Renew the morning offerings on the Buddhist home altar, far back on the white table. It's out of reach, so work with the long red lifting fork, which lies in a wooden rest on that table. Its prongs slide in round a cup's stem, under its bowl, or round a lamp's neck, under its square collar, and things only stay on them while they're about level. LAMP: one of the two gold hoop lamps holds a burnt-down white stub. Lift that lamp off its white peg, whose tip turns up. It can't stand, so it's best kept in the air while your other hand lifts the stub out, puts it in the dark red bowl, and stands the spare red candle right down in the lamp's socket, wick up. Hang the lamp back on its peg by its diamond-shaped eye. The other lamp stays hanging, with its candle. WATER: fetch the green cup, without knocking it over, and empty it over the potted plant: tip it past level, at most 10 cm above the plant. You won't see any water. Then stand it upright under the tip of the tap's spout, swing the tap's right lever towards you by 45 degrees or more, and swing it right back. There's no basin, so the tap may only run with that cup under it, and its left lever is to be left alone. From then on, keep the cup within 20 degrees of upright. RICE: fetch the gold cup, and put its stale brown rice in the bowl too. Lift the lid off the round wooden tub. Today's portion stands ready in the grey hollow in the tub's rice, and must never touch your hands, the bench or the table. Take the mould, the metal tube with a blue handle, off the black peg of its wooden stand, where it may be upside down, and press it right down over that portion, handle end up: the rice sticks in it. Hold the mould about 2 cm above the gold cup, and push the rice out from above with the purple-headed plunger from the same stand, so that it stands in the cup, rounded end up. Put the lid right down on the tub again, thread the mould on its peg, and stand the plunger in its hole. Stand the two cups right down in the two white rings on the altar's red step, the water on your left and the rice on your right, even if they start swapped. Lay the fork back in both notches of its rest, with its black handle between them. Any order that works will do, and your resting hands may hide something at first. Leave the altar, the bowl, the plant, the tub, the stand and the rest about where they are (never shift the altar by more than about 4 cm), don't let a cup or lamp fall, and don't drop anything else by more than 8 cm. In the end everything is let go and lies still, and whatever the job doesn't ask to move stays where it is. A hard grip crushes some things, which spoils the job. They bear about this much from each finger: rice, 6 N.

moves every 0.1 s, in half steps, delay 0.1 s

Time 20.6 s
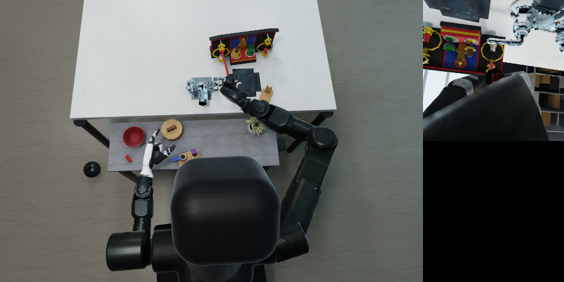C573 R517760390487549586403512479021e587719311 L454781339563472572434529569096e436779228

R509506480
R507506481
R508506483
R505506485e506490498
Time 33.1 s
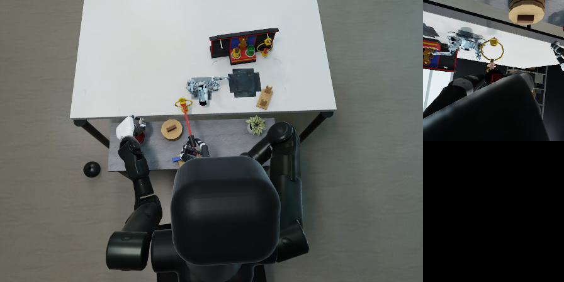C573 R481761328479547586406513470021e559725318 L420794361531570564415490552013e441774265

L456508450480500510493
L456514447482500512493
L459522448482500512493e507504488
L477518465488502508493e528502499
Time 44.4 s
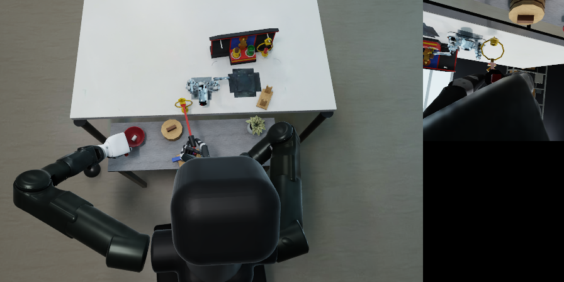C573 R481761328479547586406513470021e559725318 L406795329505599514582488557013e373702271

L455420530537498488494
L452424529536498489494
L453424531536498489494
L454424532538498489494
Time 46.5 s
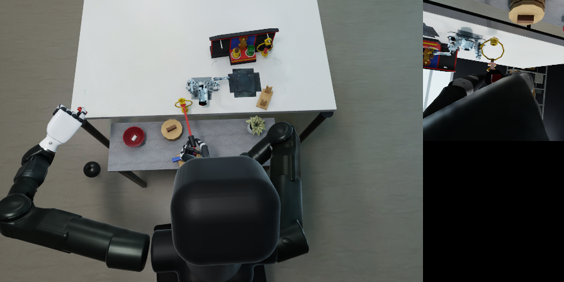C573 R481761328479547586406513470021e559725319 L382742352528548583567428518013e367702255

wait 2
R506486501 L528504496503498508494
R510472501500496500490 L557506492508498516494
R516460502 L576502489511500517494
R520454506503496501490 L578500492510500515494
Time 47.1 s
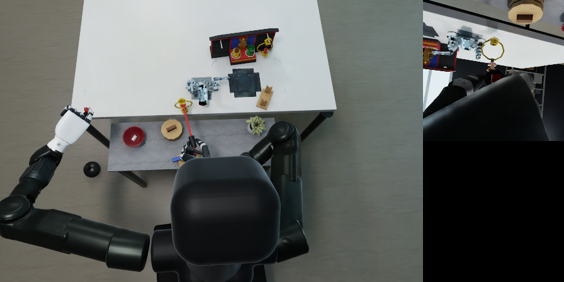C573 R482758327478548585406513468021e560723319 L392743352524546586573433515013e367702254

R522454505503496501490 L575500494510498515494e497538473
R518468505 L550498496509498506494e497542473
R522460505502494499490 L547504491508496505494
R527448501502492499490 L560514489506496513494
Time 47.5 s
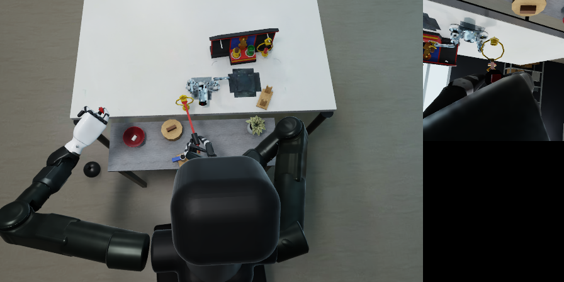C573 R485752326475548584407512465021e565715320 L403744351518543589580442512013e367707251

R535432506503492501490 L579504489510498512494
R527452509 L551500493508498505494e505544490
R535450510506496501490 L551502493508498505494
R544444505503492501490 L561506494508496512494
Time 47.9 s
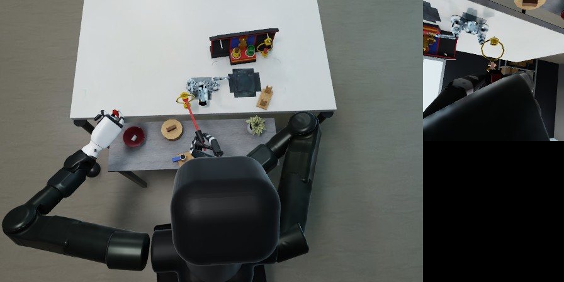C573 R490743326470547583409513460021e573704319 L414744350513538591585448510013e368715250

R555432504503490501490e581388471 L580504491509500513494
R546446513 L559500495506502506494e514554500
R548434522509494503490 L557500496507500507494e521564499
R524444511509496503490 L532498498505496504494
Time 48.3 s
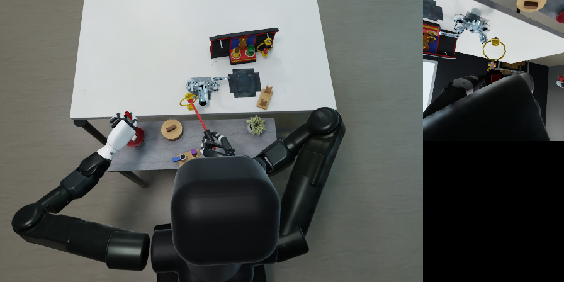C573 R497736325462549578414512451021e582688316 L425743350508533594590457507013e370722251

R545444514508498502490e516378463 L549508492503500505494
R547434505509490503490e545390442 L561506494508498512494e527558511
R528424510515490505490 L552502495505500508494e526556507
R549440516510494505490 L561500494506500506494
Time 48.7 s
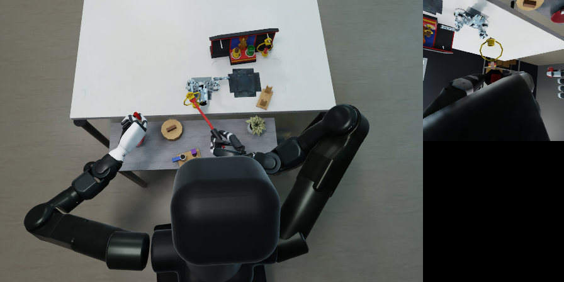C573 R505728325458547578416513447021e590672307 L436746348507531595592462506013e374731253

R568456508504488502490e616486400 L563500494510498512494
R582450516506490506490e630496377 L579498494512500514494
R575466523507502503490 L563498494506502506494
R574488521504502502490 L562496496507502507494
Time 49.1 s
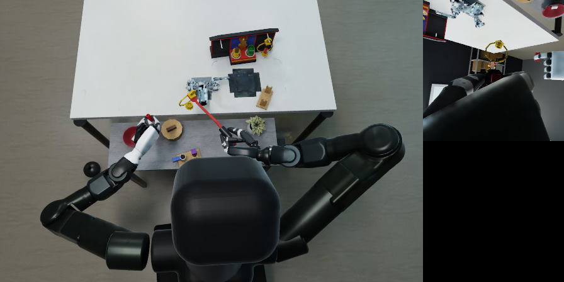C573 R515723325449546573423512438021e606669293 L447747347502526597595470506013e380740257

R567500507504490502490 L567496497510498512494
R578504509502490503490e566534419 L582498494512500514494
R557500511e548534442 L563496494507502507494
R553522508498504501490 L562496496507502507494
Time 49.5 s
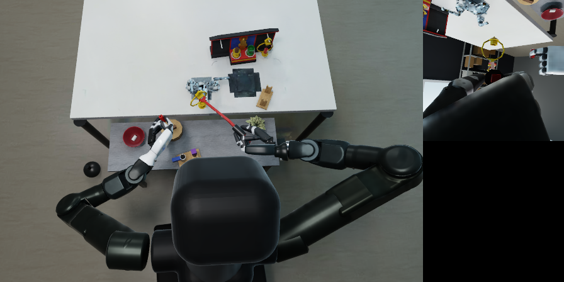C573 R524721325442543569429513431021e615672282 L458748346499520598598479506013e388747264

R543534500497498499490 L569494496510500512494
R540532500498494501490 L584498493512502514494e554512568
R530520502e517528479 L562494493507502507494e532492560
R522518500498500501490e517530482 L563492497509502511494
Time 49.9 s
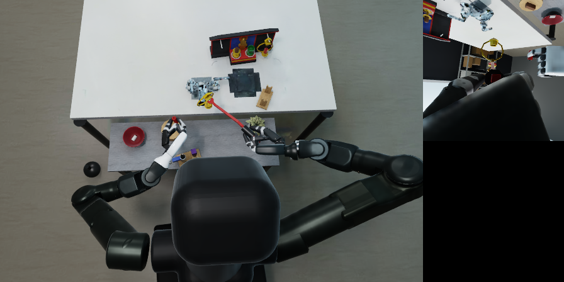C573 R530726325439542566432514428021e619676277 L470748345496515599599488505013e397751272

R524530496494500502490 L567494500513500516494
R527538494493498500490 L587500494511502517494e571506566
R515516497 L557500496505502508494e544488557
R507506500 L560492497509502511494
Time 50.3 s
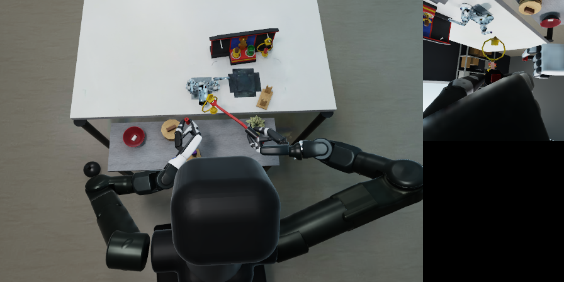C573 R533730325438544565433513427021e621680275 L482748344494508600600497506013e406751282

Re510518489 L565494498512500514494
Re510520486 L585500495511502517494
R510516493494504499490 L564494496508504512494e563450578
R509522492493504497490 L564488499512504514494e570456567
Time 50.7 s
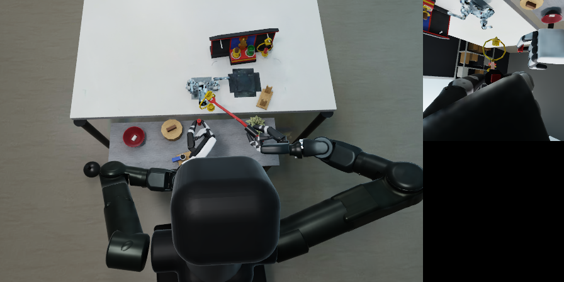C573 R534730325438544565433513427021e621682275 L492750344492502600599506508013e418747293

L567490497513502513494
R498496501 L563492497510502512494
L550492510507502507494e553472534
Re506518491 L532490527506502506494
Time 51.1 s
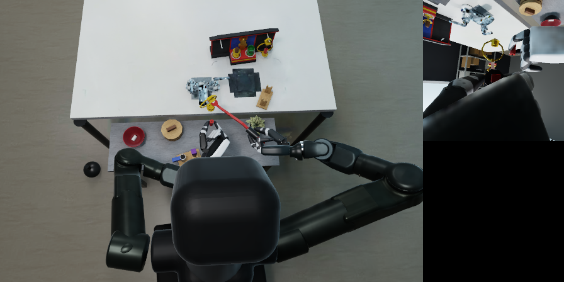C573 R534730325438543565432513427021e622683274 L503749344493496600599513508013e429742302

Re508520490 L519492528
R505514492 L508494523
R504512495 L500496522
R497492502 L496498519
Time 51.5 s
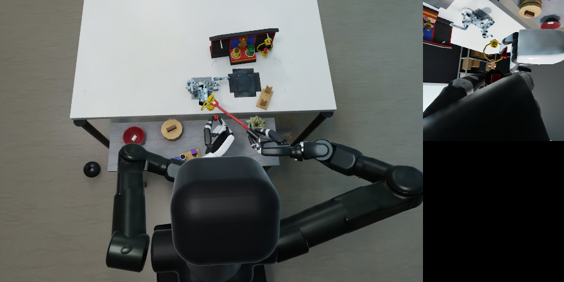C573 R534732325439545565432512428021e623685273 L505749349493494600599515508013e432739304

R498490504 L498496518
R498496501 L498496518e503480512
L496496519e503478512
Re506516494 L495494518
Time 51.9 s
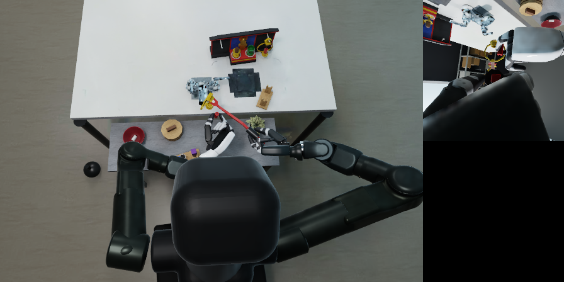C573 R534730325438544565432513428021e623685273 L505748352493495600599514508013e432737305

Re506516494 L495498510
R504514495 L498500504
R503508498
R498490504
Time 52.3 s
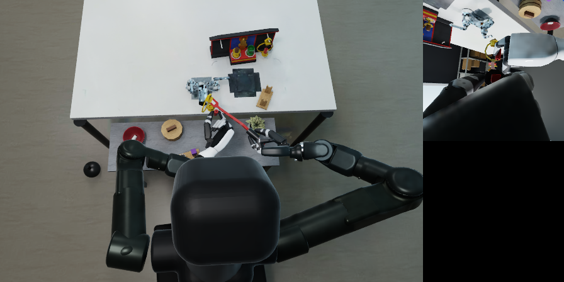C573 R534731325439545565432512428021e623687272 L504748353493494600599514508013e432736306

R498490504
hold
hold
hold
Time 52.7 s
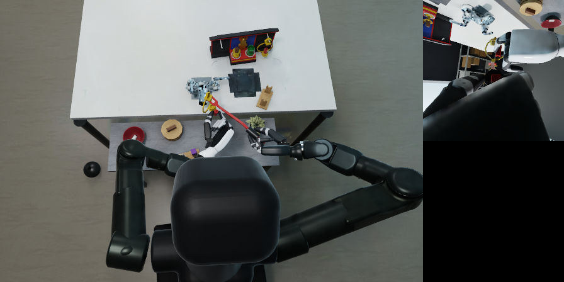C573 R534730325438543565432513427021e623687272 L504748353493494600599514508013e432735306

hold
hold
hold
hold
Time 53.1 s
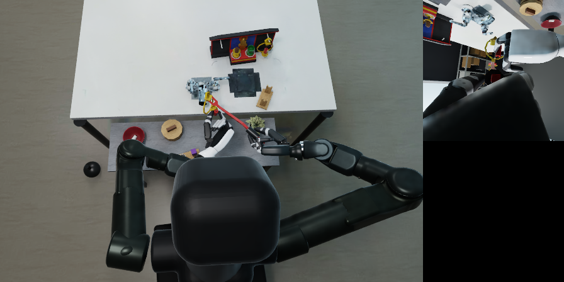C573 R534730325438543565432513427021e623687272 L504748353493494600599514508013e432735306

hold
hold
hold
hold
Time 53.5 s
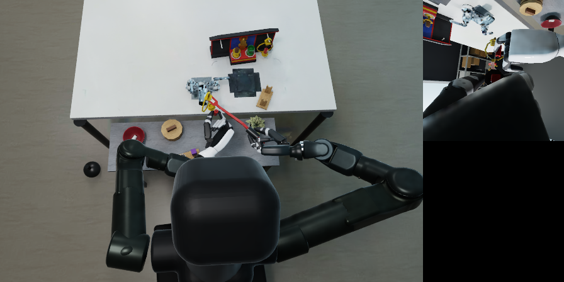C573 R534730325438543565432513427021e623687272 L504748353493494600599514508013e432735306

hold
hold
hold
hold
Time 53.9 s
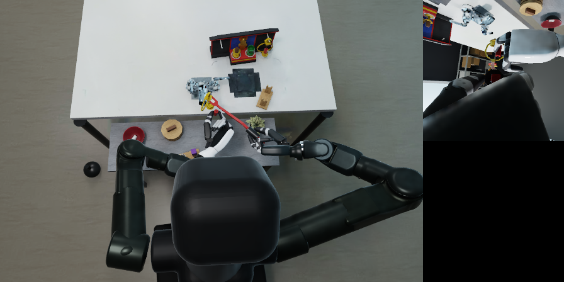C573 R534730325438543565432513427021e623687272 L504748353493494600599514508013e432735306

hold
hold
hold
hold
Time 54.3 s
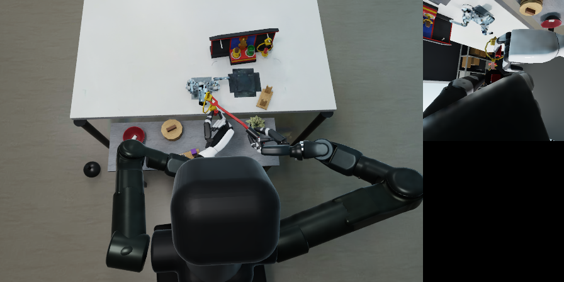C573 R534730325438543565432513427021e623687272 L504748353493494600599514508013e432735306

hold
hold
hold
hold
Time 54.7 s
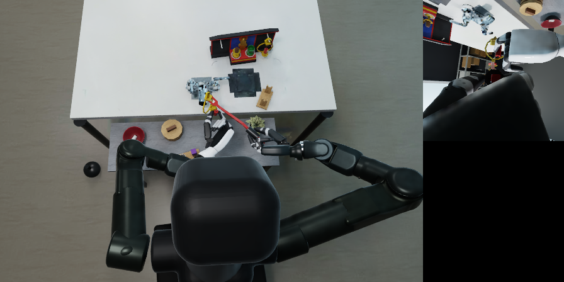C573 R534730325438543565432513427021e623687272 L504748353493494600599514508013e432735306

hold
hold
hold
hold
